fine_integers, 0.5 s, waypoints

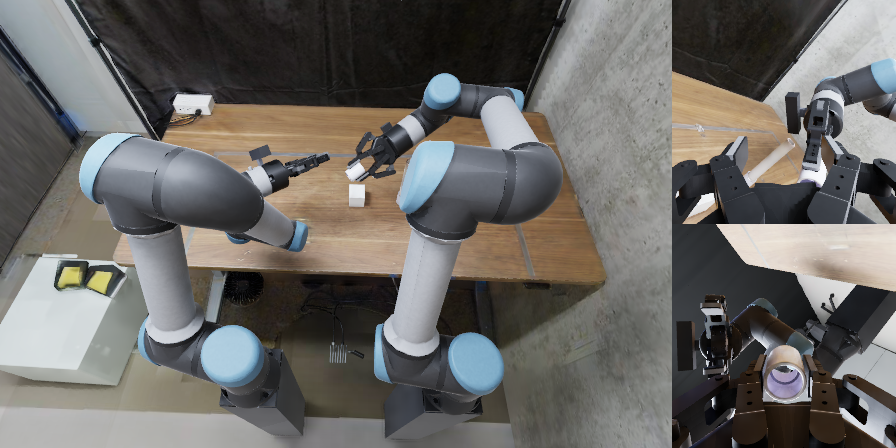R 472 -6 258, -53 79 -32, -48 -58 -65, 31. L 488 96 284, 58 -81 -10, -54 -46 70, 64. Camera -195 29 1016, 55 2 -84, 3 -100 0
47205,-637,25833,-19966,2229,9317,3084,48779,9632,28403,17742,-1488,10421,6419

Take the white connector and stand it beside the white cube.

49993,1520,27997,-17658,1739,10454,0,48792,9628,28398,17759,-1488,10410,6414
